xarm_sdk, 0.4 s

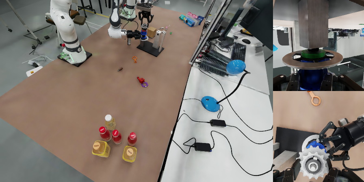R 435 -22 241, 0 -2 -100, -100 -5 0, 58. L 433 -22 141, 88 48 0, -48 88 0, 40. Camera 834 -1081 767, -20 53 -83, 89 44 6
right.set_servo_cartesian([434.7, -21.8, 241.4, -179.9, -1.0, -87.0])
right.set_gripper_position(544)
left.set_servo_cartesian([433.0, -21.9, 141.4, -102.9, 89.7, -74.4])
left.set_gripper_position(375)

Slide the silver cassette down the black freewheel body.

right.set_servo_cartesian([435.0, -20.7, 228.7, -179.9, -1.0, -86.9])
right.set_gripper_position(176)
left.set_servo_cartesian([433.2, -21.9, 141.5, -101.9, 89.8, -73.5])
left.set_gripper_position(0)
